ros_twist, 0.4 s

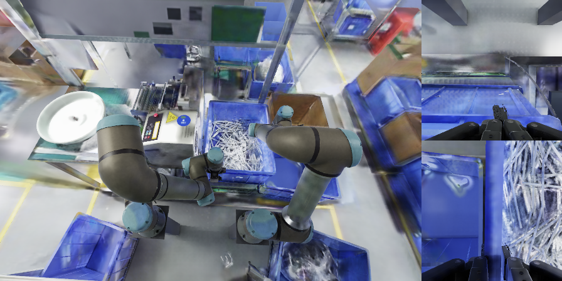R 538 -416 712, 1 0 -100, 2 100 0, 16. L 285 -59 727, 6 -1 -100, 1 100 -1, 0. Camera -82 -46 1798, 48 2 -88, 5 -100 1

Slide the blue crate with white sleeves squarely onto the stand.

right_twist: {linear: {x: 0.013, y: 0.005, z: 0.001}, angular: {x: 0.01, y: 0.01, z: 0.02}}
right_gripper: {position: 0.000}
left_twist: {linear: {x: 0.008, y: -0.003, z: 0.001}, angular: {x: 0.00, y: -0.01, z: 0.02}}
left_gripper: {position: 0.000}
